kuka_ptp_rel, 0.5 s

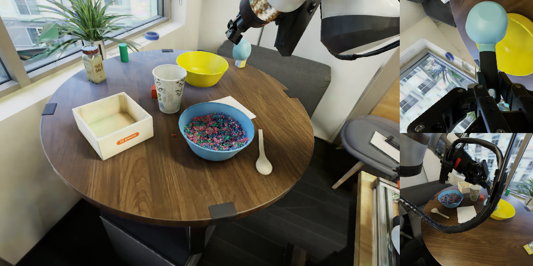R joints 2 -4 2 -123 -68 140 39, 650 -58 212, 58 -57 -59, 6 75 -66, 23. Camera 421 514 392, 33 -66 -67, -85 -52 10

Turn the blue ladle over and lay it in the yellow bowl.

PTP_REL {A1 -3.17, A2 3.26, A3 -2.35, A4 1.67, A5 -29.35, A6 11.40, A7 38.22}
GRIP(0.2)
